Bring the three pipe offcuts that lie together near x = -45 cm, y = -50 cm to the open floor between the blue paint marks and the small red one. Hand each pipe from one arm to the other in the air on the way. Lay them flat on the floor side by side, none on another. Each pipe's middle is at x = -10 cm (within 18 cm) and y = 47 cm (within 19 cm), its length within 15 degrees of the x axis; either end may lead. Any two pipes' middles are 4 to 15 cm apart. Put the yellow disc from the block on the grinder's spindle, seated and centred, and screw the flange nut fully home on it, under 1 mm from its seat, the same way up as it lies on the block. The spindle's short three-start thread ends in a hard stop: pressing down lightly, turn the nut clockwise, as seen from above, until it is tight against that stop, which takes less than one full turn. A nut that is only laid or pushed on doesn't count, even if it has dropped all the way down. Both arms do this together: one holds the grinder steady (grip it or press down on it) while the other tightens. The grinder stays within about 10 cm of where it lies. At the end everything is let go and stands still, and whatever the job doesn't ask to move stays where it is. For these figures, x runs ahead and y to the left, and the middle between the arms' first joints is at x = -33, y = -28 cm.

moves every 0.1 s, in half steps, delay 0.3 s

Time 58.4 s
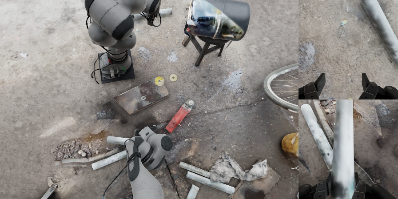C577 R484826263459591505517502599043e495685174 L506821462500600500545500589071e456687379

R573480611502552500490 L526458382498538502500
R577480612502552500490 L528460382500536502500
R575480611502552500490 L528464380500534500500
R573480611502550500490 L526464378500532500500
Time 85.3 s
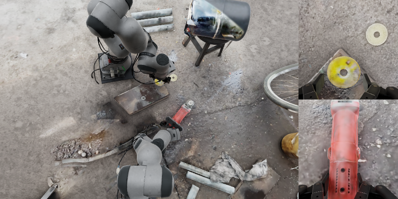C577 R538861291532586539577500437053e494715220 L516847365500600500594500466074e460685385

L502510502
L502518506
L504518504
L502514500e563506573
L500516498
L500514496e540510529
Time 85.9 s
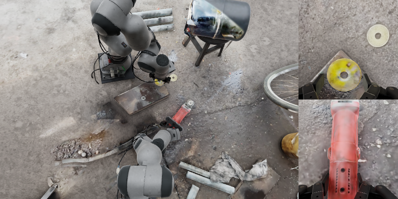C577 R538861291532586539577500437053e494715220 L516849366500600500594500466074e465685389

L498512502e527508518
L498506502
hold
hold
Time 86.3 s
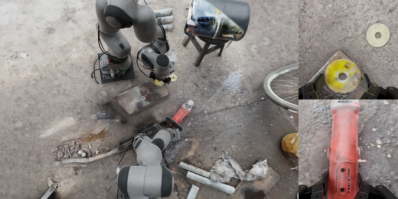C577 R538860291532586539577500437053e494715220 L516851365500600500594500466074e472686397

hold
hold
hold
L500500502
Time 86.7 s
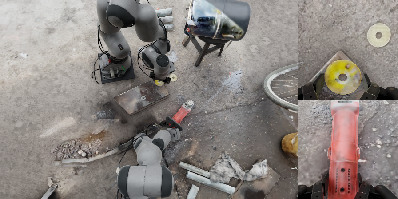C577 R538860291532586539577500437053e494715220 L516851366500600500594500466074e474686398

L500502502
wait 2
L500500496500500500487
L500500498500500500487
L500500498500500500489
L500500500500500502494
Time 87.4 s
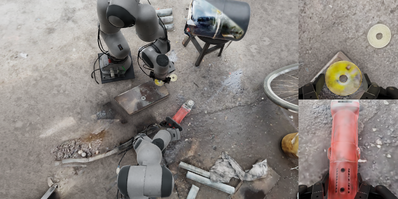C577 R538860291532586539577500437053e494715220 L516852366500600500594500466073e474686398

L500500500500500502494
L500500500500500500494
hold
L500474500
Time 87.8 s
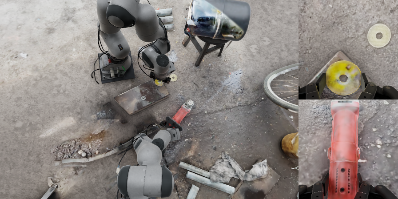C577 R538860291532586539577500437053e494715221 L516851366500600500594500466068e474686398

L500446500
L520418477502506500490e308486377
L536396448500510498490e307496386
L567410394496516500490e405500429
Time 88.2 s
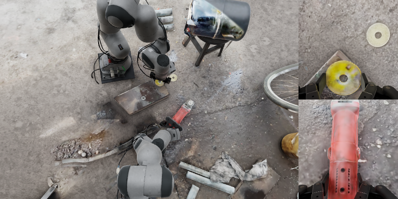C577 R538860291532586539577500437053e494715221 L517851366500600500594500467068e471686396

L590436356494520502490e526504498
L595478370498516504490
L606512413498514500490e732540648
L622506382496518498490e719564611
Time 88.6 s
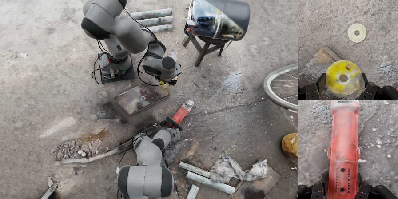C577 R538861291532586539577500437053e494715221 L525839360503600503592499461068e454685383

L642498363507520492490e686582541
L630504383512516495490e649584496
L598512415508512501490e606572477
L553498454502508500490
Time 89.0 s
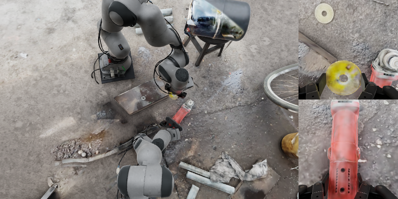C577 R538861291532586539577500437053e494715221 L543835334501600499587499450067e482690398

L528488476
L507494488
L502500494
hold
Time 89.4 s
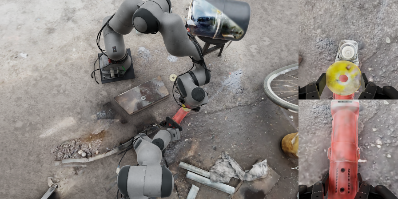C577 R538861291532586539577500437053e494715221 L561837318502600504582500443067e502703396

L500496498
L500496498
L500496498
L498496498
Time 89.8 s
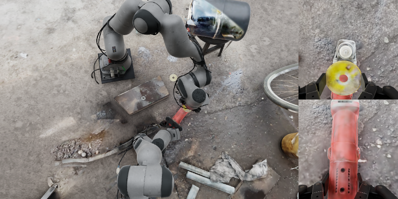C577 R538861291532586539577500437053e494715221 L561837318503600504582500443067e503703395

hold
hold
hold
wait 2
L513508517
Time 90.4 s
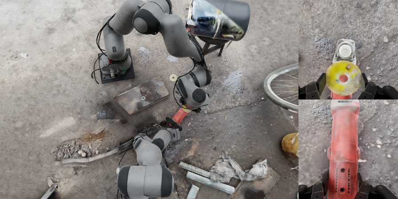C577 R538861291532586539577500437053e494715221 L561837317502600504582500443067e503703396

L526516534
L535522545
L531524538
L519522519
L512518507
L504518496
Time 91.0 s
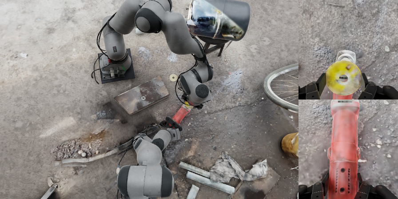C577 R538861291532586539577500437053e494715221 L566839325502600504582501443067e504704398

L506518498
L504518498
L504518498
L504516498
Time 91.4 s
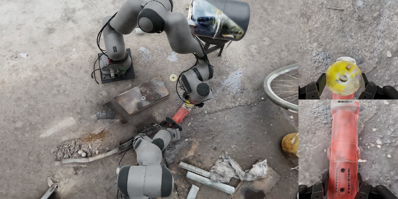C577 R538861291532586539577500437053e494715221 L567843327502600504582501443067e506706399

L504516498
L504512498
L504510498
L504504498
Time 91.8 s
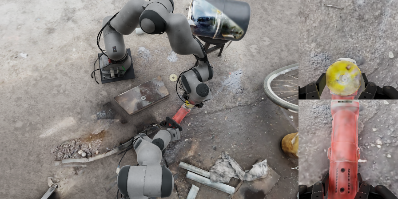C577 R538861291532586539577500437053e494715221 L567845327502600504582501443068e508708399

L504500498
hold
hold
hold
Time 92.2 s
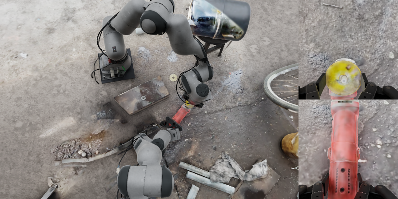C577 R538861291532586539577500437053e495715221 L568847327502600503582500443068e508708399

hold
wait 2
L500502500500500500514
L500502500500500500513
L500500500500500500513
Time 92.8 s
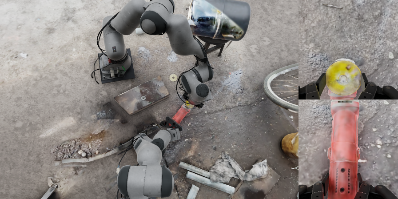C577 R538861291532586539577500437053e495715221 L568847327502600504582500443068e508708398

hold
hold
hold
hold
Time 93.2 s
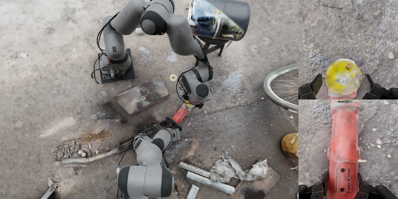C577 R538861291532586539577500437053e495715221 L568847327502600504582500443081e508708398

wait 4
L498478498
L498454498
L464438506
L425440511498500502500
L387468514
L381488516496500504500
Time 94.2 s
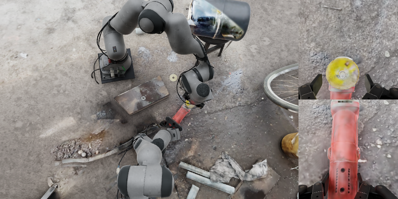C577 R538861291532586539577500437053e495715221 L567841326503600504582500443081e505705399

L373498515496500504500
L377494516494500502500e384446462
L378496518498500500464e356450434
L375500511498500500464
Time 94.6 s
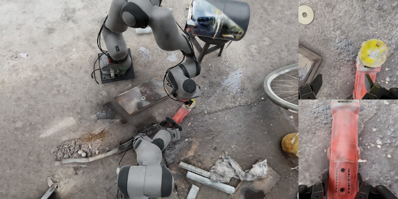C577 R538861291532586539577500437053e495715221 L548835328501600503582501443081e491694399

L376502501498500500466
L369506503498500500477e316502437
L353510506498500498486e326510472
L359508504e345514505
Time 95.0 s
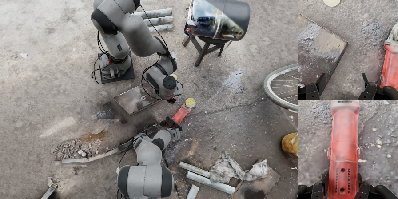C577 R538861291532586539577500437053e495715221 L521835330499600501582501443063e461685387

L400514503
L434524501
L466530500
L474530498
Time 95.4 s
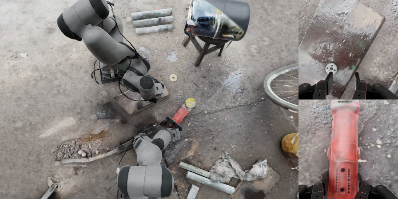C577 R538861291532586539577500437053e495715221 L493837331501600501582500442044e433686382

L490516499
L500506500
L504498500
hold
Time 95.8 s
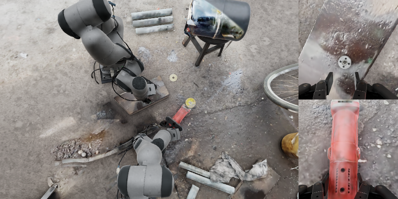C577 R538861291532586539577500437053e495715221 L485843331500600500582500443044e434686382

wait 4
L511508515
L520518527
L518528523
L510530507
L502522496
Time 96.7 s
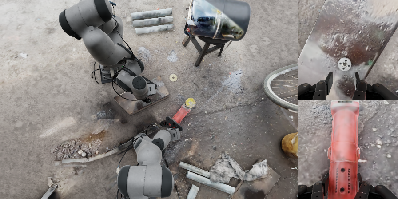C577 R538861291532586539577500437053e495715221 L486843332500600500582500443044e435686381

L500514500
L498508498
L498504496
L498502496500500500460
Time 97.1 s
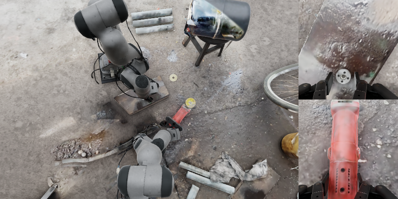C577 R538861291532586539577500437053e495715221 L489849335500600500582500443044e451685380

L498502496498500500460e493502491
L500502496498500500460
L502500498500500500469
L500500500500500500471
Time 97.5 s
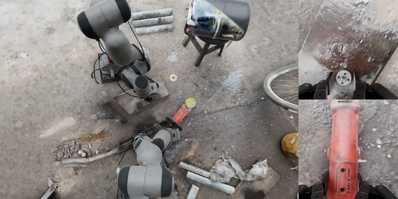C577 R538861291532586539577500437053e495715221 L488849336500600501582500443042e454685380

L500500500500500500471
L502500498500500500471
hold
hold
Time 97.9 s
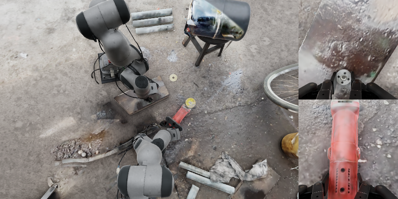C577 R538861291532586539577500437053e495715221 L488850335500600500582500443029e453686379

hold
hold
L500472498
L500446500
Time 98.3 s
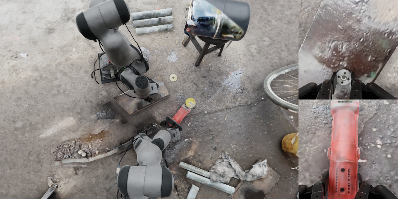C577 R538861291532586539577500437053e495715221 L488850335499600500582500443029e452686379

L539422489498490500490e354504524
L580402467496480498490e370506519
L624414448492470499490e472500506
L646450452494466502490e584496496
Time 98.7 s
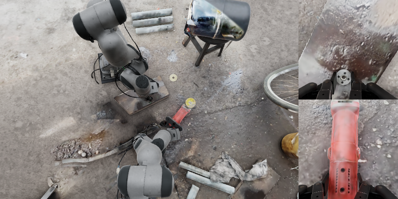C577 R538861291532586539577500437053e495715221 L489849337499600502582501443029e449686378

L646498476500468502490
L620510476500470500490e607512463
L606502471500472496490e542524437
L639500467502466496490e527546394
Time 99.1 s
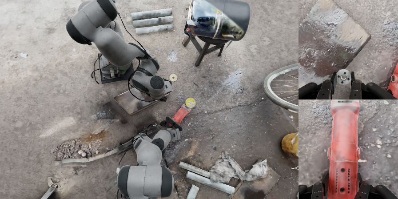C577 R538861291532586539577500437053e495715221 L512836331501600501592499460029e443687376

L661506467502460500490e539564374
L673510464502458502490e549580365
L665514461502460502490e557590374
L629510465500472500490
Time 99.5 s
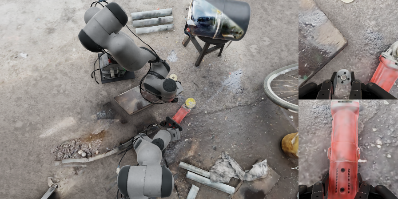C577 R538861291532586539577500437053e495715221 L531836327504600501597496477029e454691367

L592496472498478500490
L559494486500484500490
L542500495502492500490
L513500493
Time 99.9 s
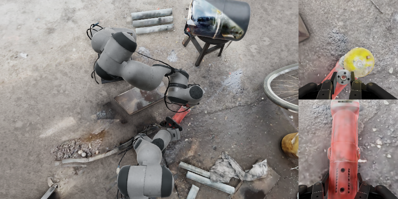C577 R538861291532586539577500437053e495715221 L561839321504600503600496502029e464706346

L502498496
L502496502
L502496502
L502496500
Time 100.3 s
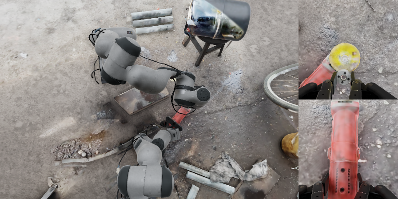C577 R538861291532586539577500437053e495715221 L568839319503600504600496508029e468710343

L500496500
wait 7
L501504520
L499510538
L499512540
L500510524
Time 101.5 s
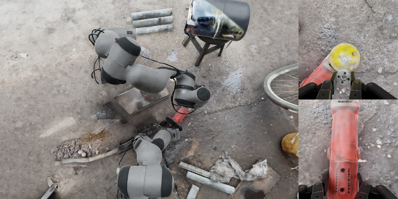C577 R538861291532586539577500437053e495715221 L568838320503600504600497508029e468710343

L502510506
L502514500
L504514498
L504512498
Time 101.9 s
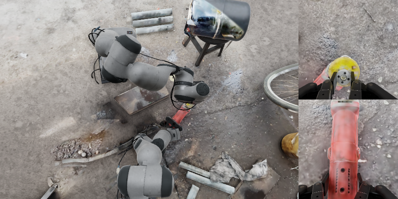C577 R538861291532586539577500437053e495715221 L568840327503600504600497508029e468709345

L504508498
L504508498
L504508498
L504506498
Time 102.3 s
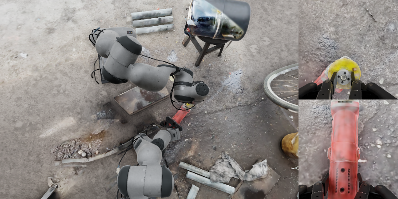C577 R538861291532586539577500437053e495715221 L568842327503600504600497508029e469709344

L504504496
L504504496
L502502498
hold
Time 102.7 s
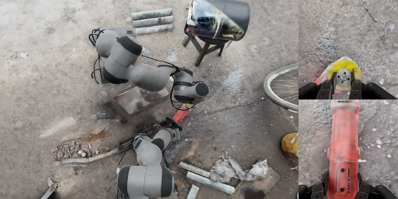C577 R538861291532586539577500437053e495715221 L568843327503600504600497508029e469710344

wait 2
L500504500
L500508500
L500508502500518500490
L502504500500538502490
L502500502502560502490
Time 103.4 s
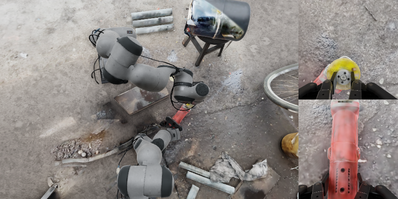C577 R538861291532586539577500437053e495715221 L568843327503600504600496508029e469710344

L502500502502580502490
L502500502502588502490
L502500502502592502490e511492513
L502500502502592502490e509496509
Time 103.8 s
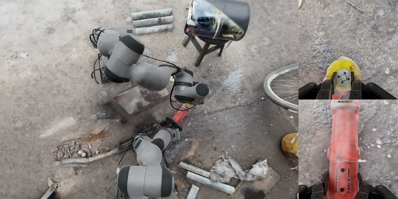C577 R538860291532586539577500437053e495715221 L568844327503600503598498479029e471710345

L502502502504592502490
L502502502504592502490
L502500502502592504490
L502498502502592504490
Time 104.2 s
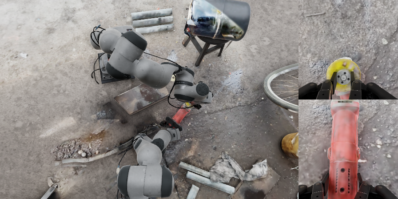C577 R538860291532586539577500437053e495715221 L568844327503600503553501415029e474707349

L502498500502592502490
L502498500502592502490e507496511
L502498502502592502490e505496508
L502498502502584502490
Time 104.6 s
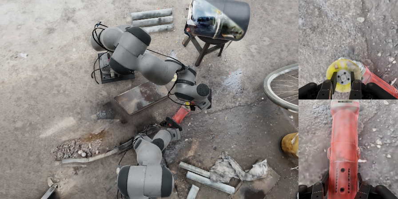C577 R538860291532586539577500437053e495715221 L568845327502600503492503400029e478706352

L502498502502574502490
L502498502502552502490
L502500502502530500490e496502496
L502500504502516500490e493504491
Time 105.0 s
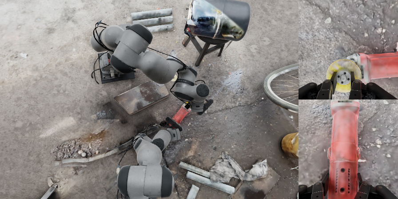C577 R538861290532586539577500437053e495715221 L568845327502600503425504434029e480705355

hold
hold
hold
hold
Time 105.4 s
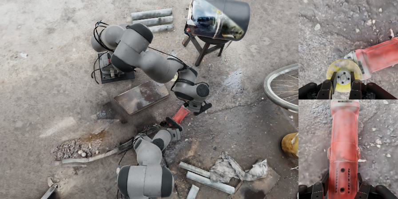C577 R538861291532586539577500436053e495715221 L568845327502600503414504450029e480704355

hold
hold
hold
hold
R500500502500500500527 L502498502500500500525
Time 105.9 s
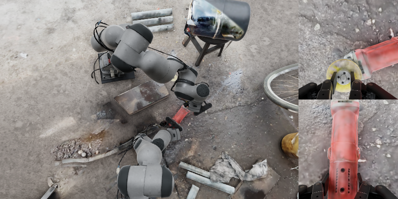C577 R538861290532586539577500437053e495715220 L568845327502600504413503450029e480704355

R500500500500500500527 L502498502500500500525
R498500500500500500527 L500470500500500500525
R498504494498502502520 L496444496500498500518
R493488485498502502510 L489410489498500502508
R489468483 L487398491
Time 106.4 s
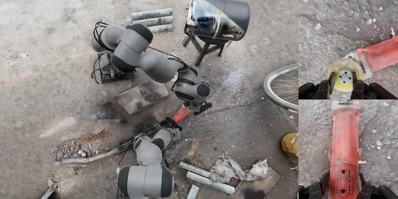C577 R538860291532586539578500437060e495715220 L569845327502600504413504451035e480704355

R474442472 L488422495e466468530
R470428464 L488450495e473482514
R471428462 L493486491
R474436464 L495498492
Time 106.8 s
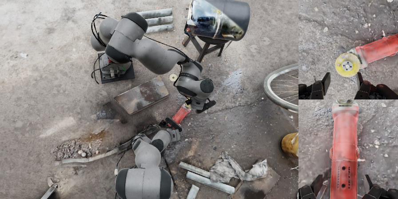C577 R537855289532586539577500436080e492710217 L569826327502600503413503451053e475697363

R486460475 L496502496
R491474483 L494502494
R499492492 L495502492
R500498496 L495500492
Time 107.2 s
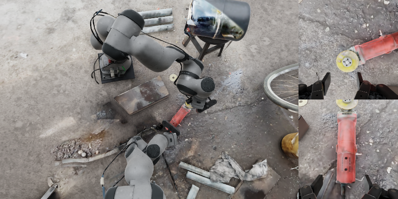C577 R531841283532586539577500437079e485699205 L568822327502600504413504451053e472695364

L496500494
hold
hold
hold
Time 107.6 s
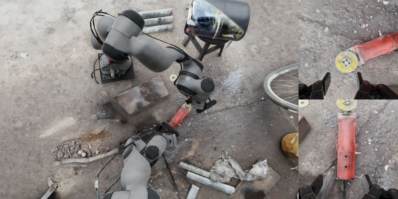C577 R530839281532586539577500436079e483697201 L568822326502600503413503451053e472695364

hold
hold
hold
hold
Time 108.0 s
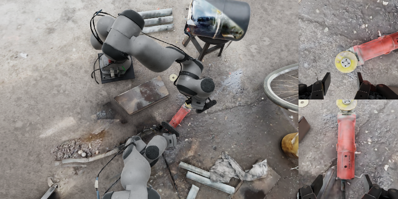C577 R530839281532587538577500436079e483697201 L568822326502600503413503451053e472695364

hold
hold
hold
hold
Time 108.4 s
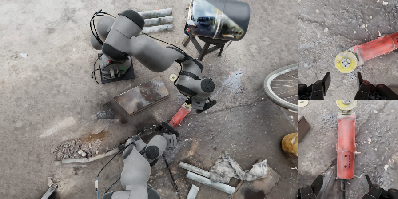C577 R530839281532587538577500436079e483697201 L568822326502600503413503451053e472695364

hold
hold
hold
hold
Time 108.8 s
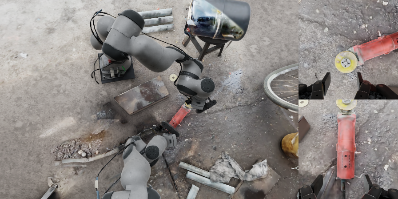C577 R530839281532587538577500436079e483697201 L568822326502600503413503451053e472695364

done
